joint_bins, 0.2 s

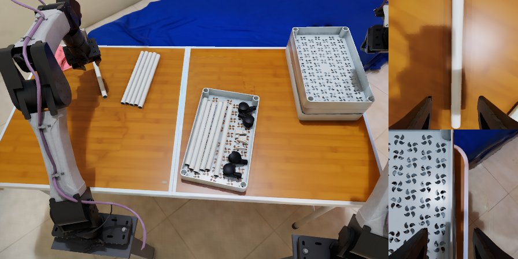R joints -15 135 130 -56 -10 -16, 564 -426 166, 52 5 -86, 7 -100 -1, 40. L joints 15 137 123 -62 -4 -14, 504 459 90, 22 13 -97, 50 -87 0, 40. Camera -78 0 731, 49 10 -87, 11 -99 -5

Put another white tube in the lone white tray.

128 128 128 128 128 128 114 128 138 124 142 128 130 114
